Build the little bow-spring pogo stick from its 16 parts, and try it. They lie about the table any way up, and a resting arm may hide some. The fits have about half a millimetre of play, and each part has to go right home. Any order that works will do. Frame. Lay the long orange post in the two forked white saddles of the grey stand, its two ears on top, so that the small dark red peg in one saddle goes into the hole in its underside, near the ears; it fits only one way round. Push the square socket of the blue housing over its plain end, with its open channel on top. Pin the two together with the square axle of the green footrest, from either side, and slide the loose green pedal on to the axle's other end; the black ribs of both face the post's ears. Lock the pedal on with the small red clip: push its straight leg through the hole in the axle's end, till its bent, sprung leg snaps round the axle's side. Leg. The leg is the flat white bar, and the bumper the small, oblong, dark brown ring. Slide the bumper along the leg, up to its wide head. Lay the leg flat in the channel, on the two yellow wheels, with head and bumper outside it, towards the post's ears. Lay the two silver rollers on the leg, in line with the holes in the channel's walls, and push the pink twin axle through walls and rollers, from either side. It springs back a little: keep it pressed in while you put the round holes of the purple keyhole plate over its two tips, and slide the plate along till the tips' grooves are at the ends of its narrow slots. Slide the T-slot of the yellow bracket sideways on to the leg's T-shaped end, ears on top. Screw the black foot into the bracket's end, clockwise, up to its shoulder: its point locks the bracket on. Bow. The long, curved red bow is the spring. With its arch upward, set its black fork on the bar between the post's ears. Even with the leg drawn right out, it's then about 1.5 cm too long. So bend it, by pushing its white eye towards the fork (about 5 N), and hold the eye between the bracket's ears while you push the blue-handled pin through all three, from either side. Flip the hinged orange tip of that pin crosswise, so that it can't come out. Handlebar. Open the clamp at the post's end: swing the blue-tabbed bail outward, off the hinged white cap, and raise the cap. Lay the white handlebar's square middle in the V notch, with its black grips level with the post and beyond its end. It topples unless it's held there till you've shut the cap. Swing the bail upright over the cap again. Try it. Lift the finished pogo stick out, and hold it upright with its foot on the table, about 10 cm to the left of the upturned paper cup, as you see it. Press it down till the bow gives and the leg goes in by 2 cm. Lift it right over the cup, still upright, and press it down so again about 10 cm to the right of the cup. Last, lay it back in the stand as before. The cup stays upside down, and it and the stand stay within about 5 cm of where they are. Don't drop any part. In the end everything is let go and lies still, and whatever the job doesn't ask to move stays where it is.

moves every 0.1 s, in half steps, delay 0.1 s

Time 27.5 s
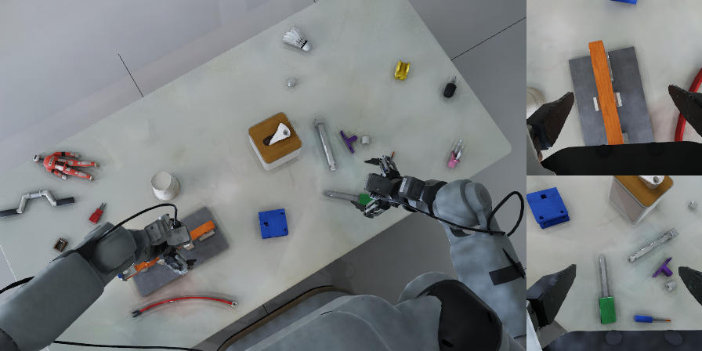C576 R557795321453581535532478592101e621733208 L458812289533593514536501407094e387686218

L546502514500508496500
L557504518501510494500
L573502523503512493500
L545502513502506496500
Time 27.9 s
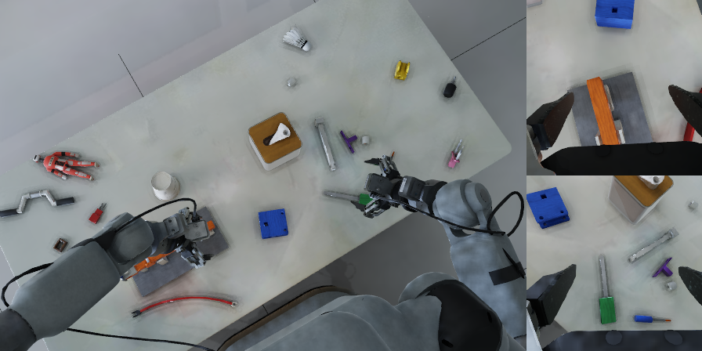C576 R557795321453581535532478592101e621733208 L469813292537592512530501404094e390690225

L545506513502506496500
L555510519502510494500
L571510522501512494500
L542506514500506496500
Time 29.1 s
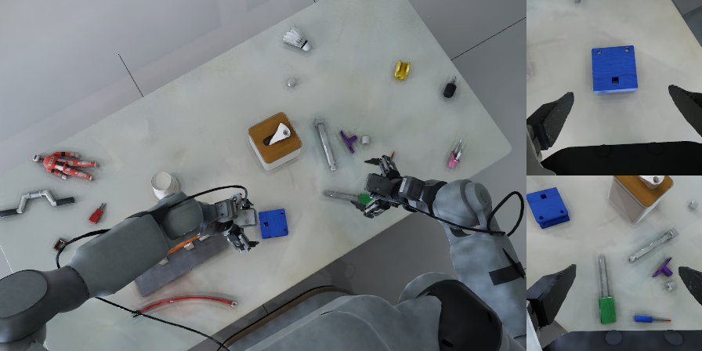C576 R557795321453581535532478592101e621733208 L498820300546588508515501401094e403703243

L514514504
L512510503500502500500
L510510502
L510510502e506516501
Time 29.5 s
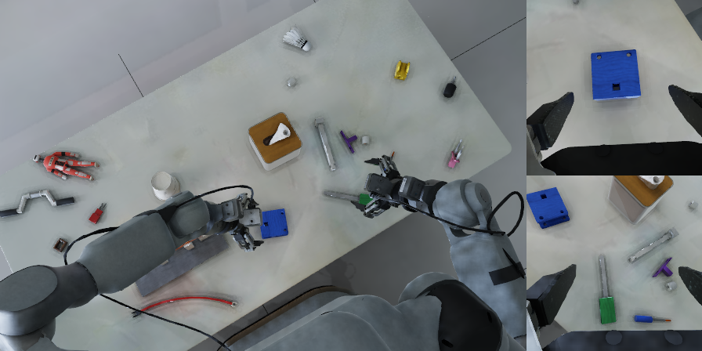C576 R557795321453581535532478592101e621733208 L500822301547588508514501401094e405706244

L510510502e507516499
L512508503
L506504502
hold
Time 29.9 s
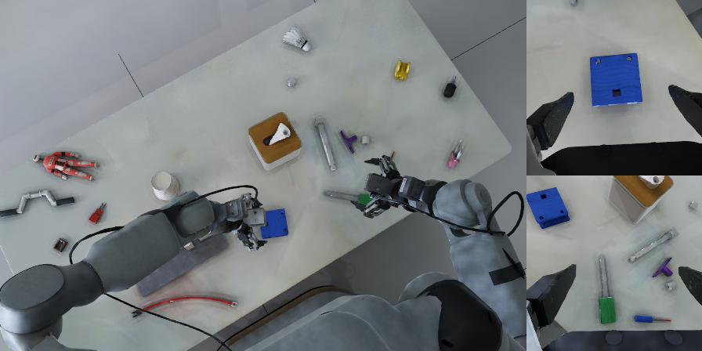C576 R557795321453581535532478592101e621733209 L502824301547588508514501401094e406708245

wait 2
R481520489496490509493
R462538477491478520493
R458552471488474523495
R462554473489476521500
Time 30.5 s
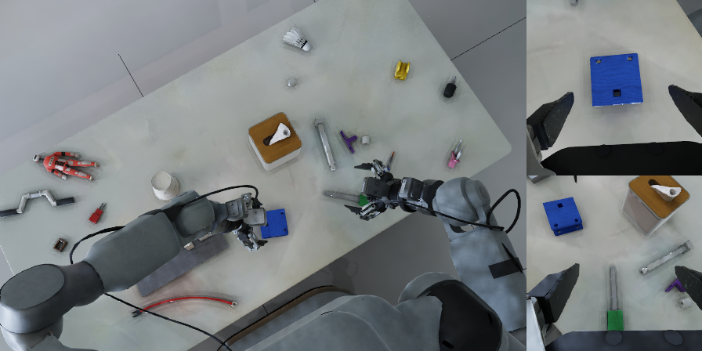C576 R550801317440576525521485597095e621735213 L502824301547588508514501401094e406708245

R458556471489476521500
R455556472489476521500
R474536484493486512500
R472536484494486513500
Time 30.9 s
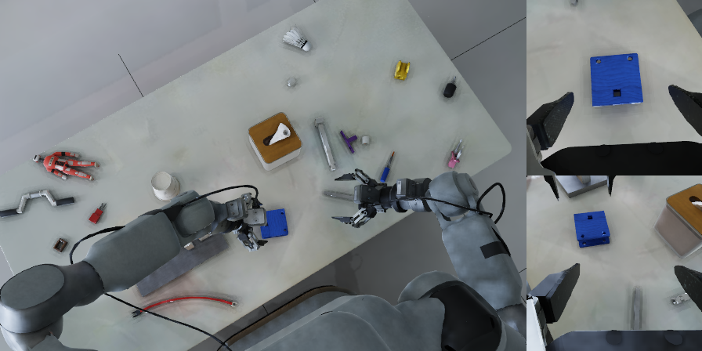C576 R542810312428568511508493599095e620739221 L502824301547588508514501401094e406708245

R458540475492478518500
R469538480492486514500
R469536487493488512500e502510546
R459542478494482515500e500512556
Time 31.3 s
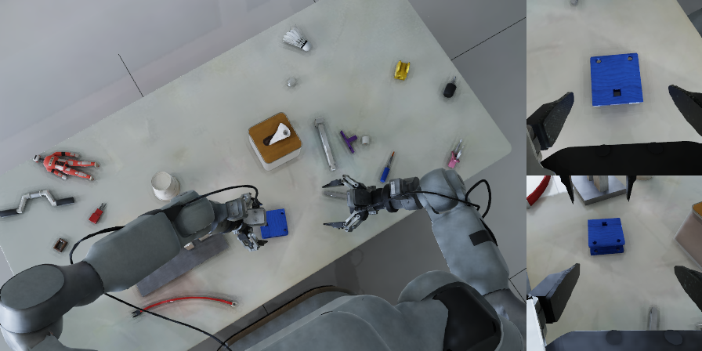C576 R535816309419559499497497600095e618743228 L502824301546588508514501401094e406708245

R462544477493482512500
R466536483494490508500
R469526491498496506500
R474522491497496503500e499502523
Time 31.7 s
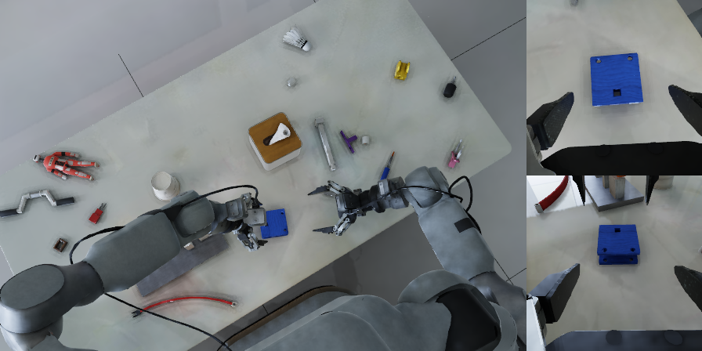C576 R527823305416553490489500599095e617746236 L502824301546588508514501401094e406708245

R479516493e507498525
R485514494499496502500
R485512494
R486510496
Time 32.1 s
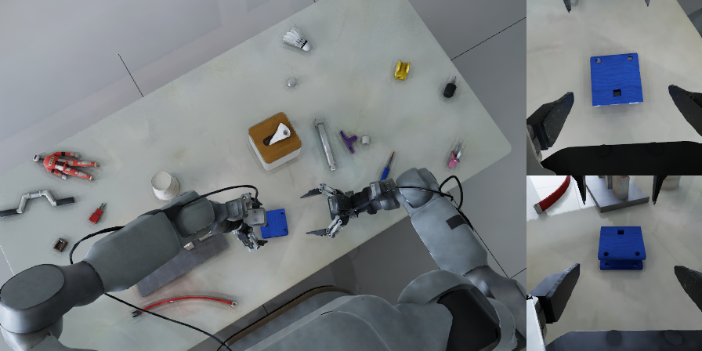C576 R524826304415552488487501599095e616747239 L502824301546588508514501401094e406708245

R485510494499498502500
R485510494e502500516
R489510495e505496518
R495506496
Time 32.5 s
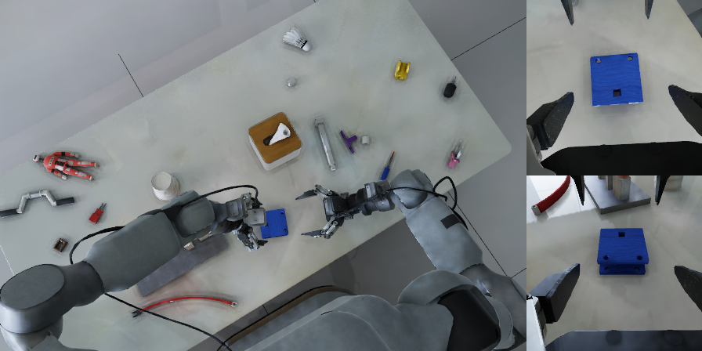C576 R521827304415551488486501599095e615747240 L502824301546588508514501401094e406708245

hold
hold
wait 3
L498502506
L495502511503498499500
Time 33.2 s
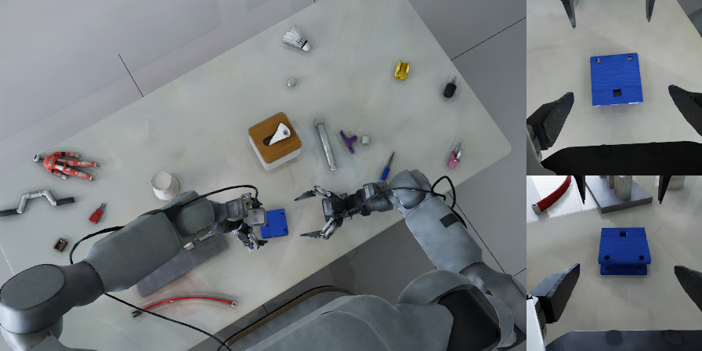C576 R521828303415551488486501599095e616747241 L502824301546588508514501401094e406708245

L497502512
hold
hold
L503500497
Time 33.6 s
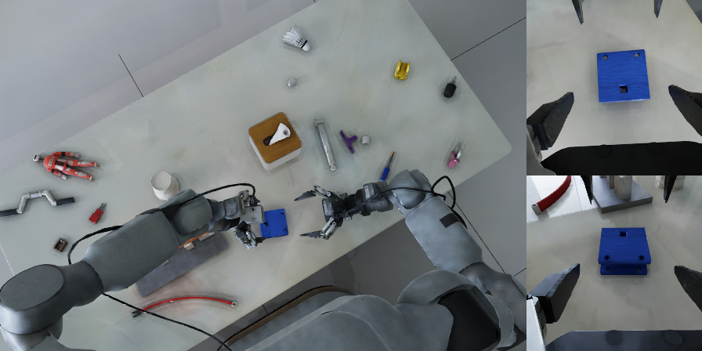C576 R521828303415551488486501599095e616747241 L501825303546588510515503401094e406708245

L503500497
L503500497
L503500497
L503500497
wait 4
L513520499
L523536501498500499500
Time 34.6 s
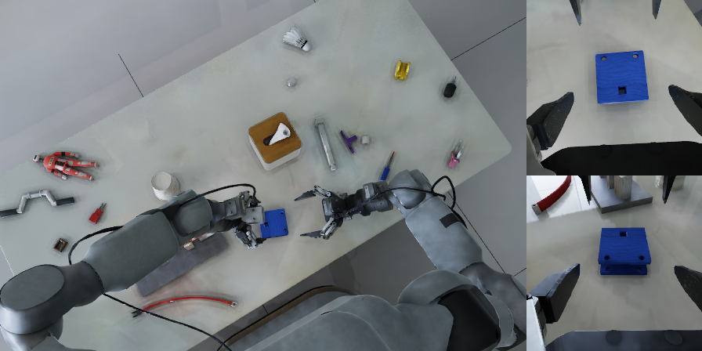C576 R521828303415551488486501599095e616747241 L502826303547588510515503401094e407710245

L525540498
L512528498497498501500
L509524499
L508522501
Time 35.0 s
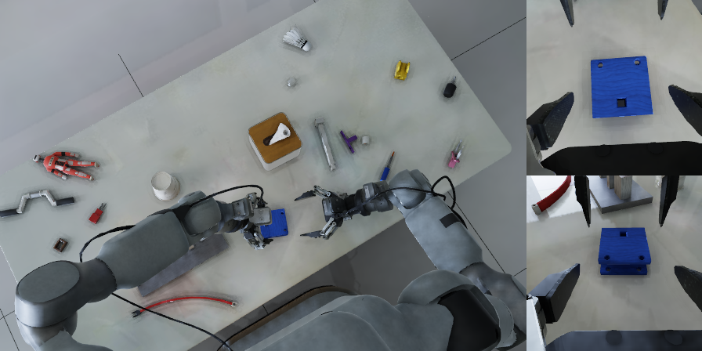C576 R521828303415551488486501599095e616747241 L506831303547588509516501401094e411714247

L509520499
L504516500
L504516500e509520495
L504516500e509522493
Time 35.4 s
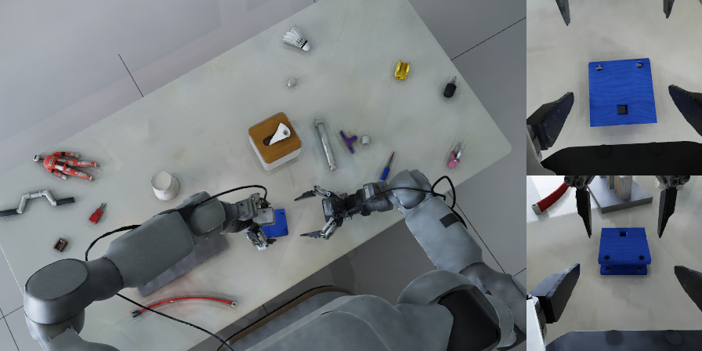C576 R521828303415551488486501599095e616747241 L508835303547588509515502401094e413716247

L506514501
L506514502
L506508502
L501504503500500500460
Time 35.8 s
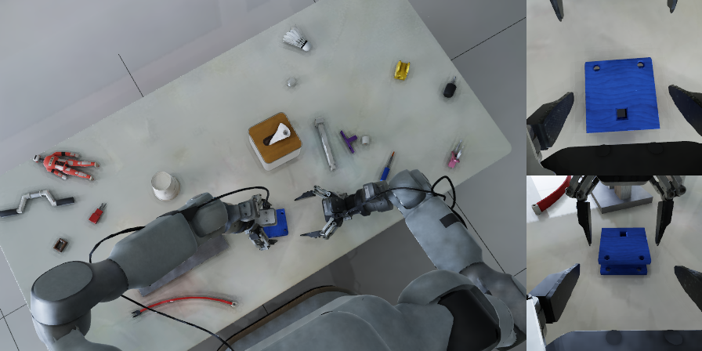C576 R521828303415551488486501599095e616747241 L509837303547588508516501401094e414719247

L499502502500500500460
L499502502499500502460
L500500500499500502460
L500500500500500500460
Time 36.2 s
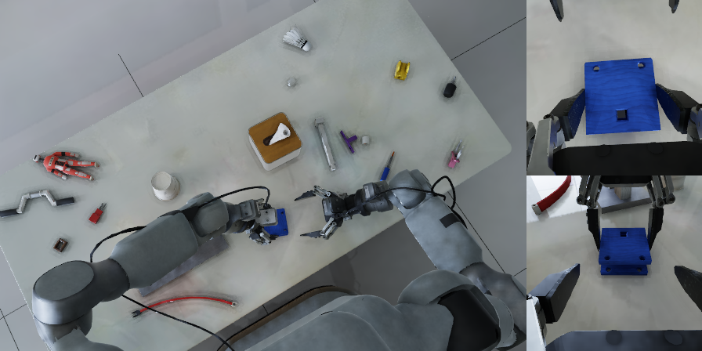C576 R521828303415551488486501599095e616747241 L509837303547588508516501401070e415719247

L497500501500500500460
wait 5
L492472499500502500490
L486442498
L486426503500504500490
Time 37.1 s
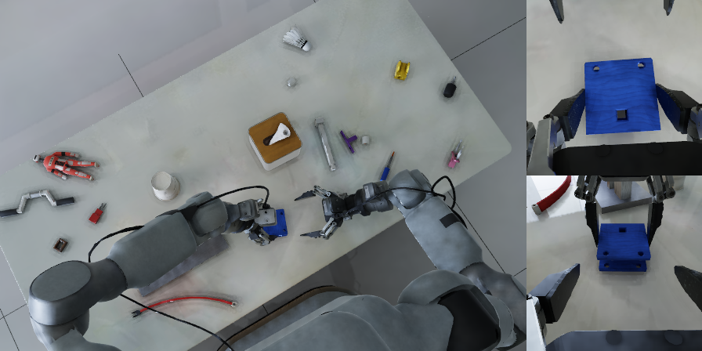C576 R521828303415551488486501599095e616747241 L507832302546588507515500401070e412716246

L476430500501510498490
L461438499503512497490e464462482
L448446499503512499490e464464478
Re507496509 L474466500501508498490
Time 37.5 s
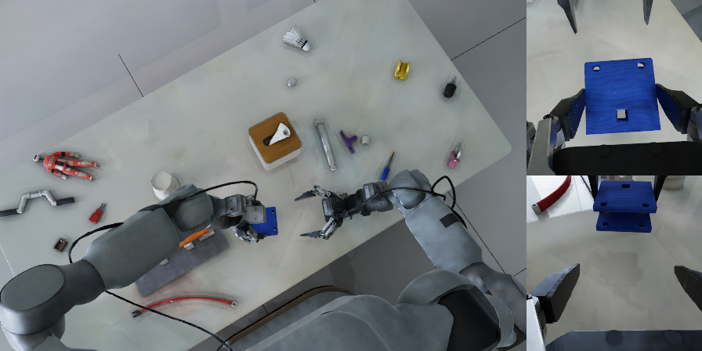C576 R521828303415551488486501599095e616747241 L500820301548588504507500400070e406708244

R491490496509498504460e510494498 L472466503503508499490
R482482492519494506460 L457458493501514498490
R478478486522494505467 L440452498502514501490
R484484491514498504486 L463470499502508501490
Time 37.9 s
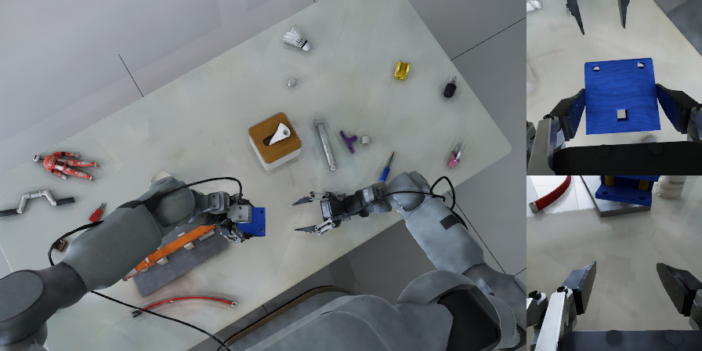C576 R518825303414550491483489598055e617746239 L492812301549587500499501400070e401701241

R486482492514498504495 L467472496502508501490
R482478497520498504500 L456464490501514498490
R476472494523498508500 L440456498503514499490
R486482496515498506500 L460474502502508501490
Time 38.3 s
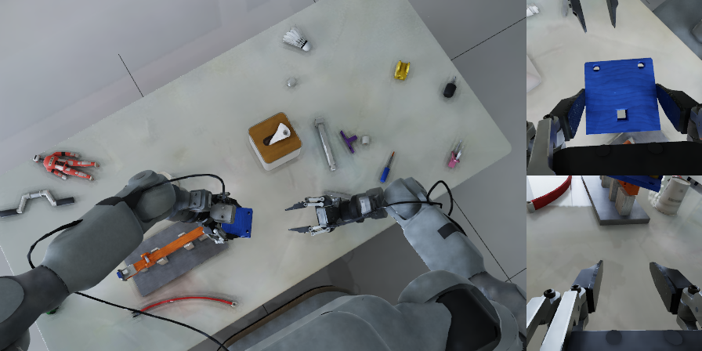C576 R514821301412548496482476595051e617745235 L483805299550587497490502400070e397695238

R489484495514498504500 L461474499502508501490
R484478497520498504500 L451466492500514500490e485484478
R476472494523498508500 L436458496502514501490e482480475
R486482496515498505500 L465472506503506499490
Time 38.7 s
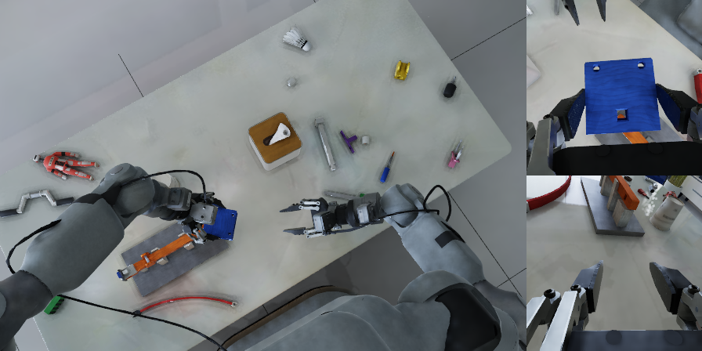C576 R510817300410545500481463591051e617745231 L474799297549587492481502402070e394691235

R486484496514498504500 L463472504503508499490
R483478499520498504500 L452464495501514498490
R478474495523498508500 L436458501502514501490
R486482496515500505500e511490496 L461472505504508502490
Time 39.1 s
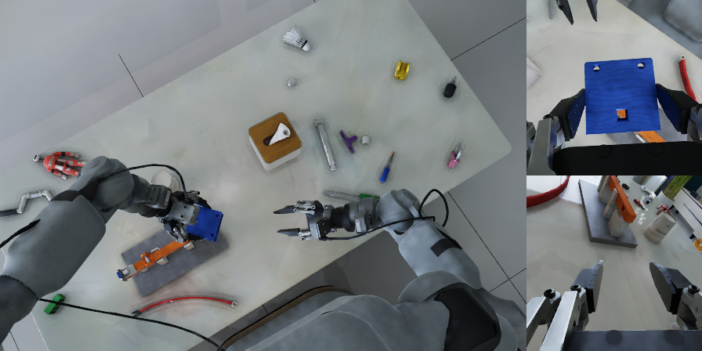C576 R506813299409541503481450585051e616745228 L465792296549586488473502404070e392687232

R488484497514500504500e517488501 L462474503502508501490
R481482488518494503500 L451466496501514498490
R474476484521494507500 L436458503503512499490
R482484490514498504500 L459472504503506499490
